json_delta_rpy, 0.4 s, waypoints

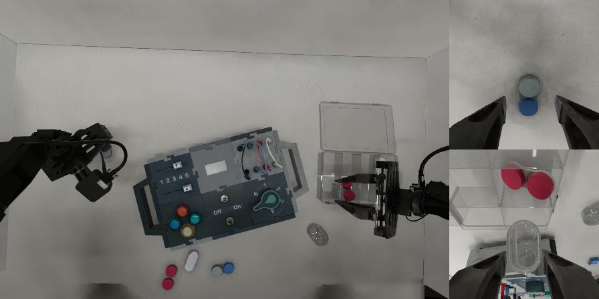R 340 -270 93, 2 58 -82, -100 4 0, 39. L 427 312 49, 0 1 -100, -59 80 1, 49. Camera 420 9 631, 3 -2 -100, 1 -100 2

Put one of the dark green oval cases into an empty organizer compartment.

{"right": {"position": {"x": -2.3, "y": -1.7, "z": -35.2}, "rotation": {"roll": 0.0, "pitch": 0.3, "yaw": 0.2}, "grip": 0.39}}
